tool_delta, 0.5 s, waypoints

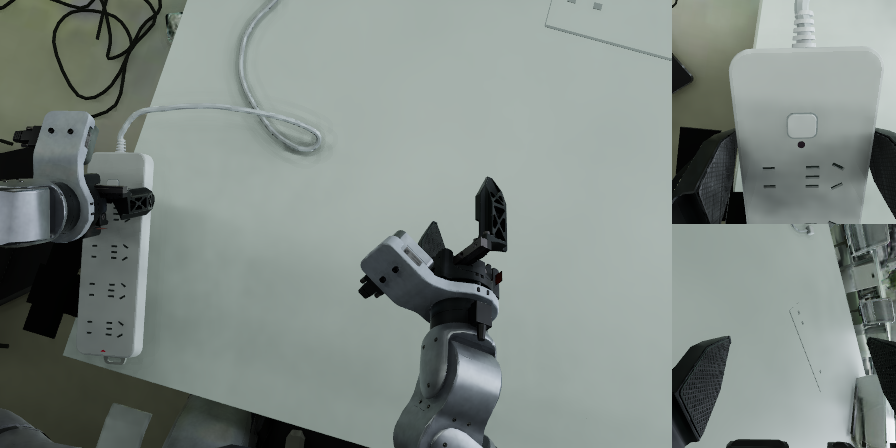R 114 735 150, 10 41 91, 48 -82 32, 81. L -230 832 188, 25 92 29, 97 -23 -9, 69. Camera 915, 0 98 18, 100 0 0

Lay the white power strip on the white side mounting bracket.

R500499500501500499501 L471435491516486518459
